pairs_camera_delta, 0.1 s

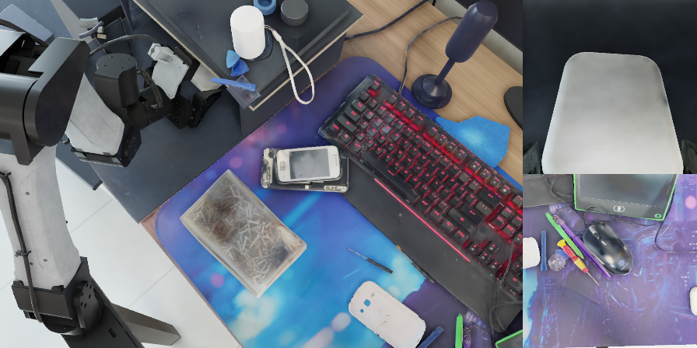R 277 286 354, 33 5 94, 65 72 -27, 98. L -110 -168 855, 65 -46 60, 71 65 -26, 73. Camera 746, 0 -36 -93

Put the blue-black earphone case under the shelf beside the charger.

R: position x=+0 y=+0 z=+0 rotation rx=+0.1 ry=+0.0 rz=+0.1 | L: position x=-14 y=+14 z=-11 rotation rx=+0.6 ry=+1.0 rz=+0.6 grip=+1
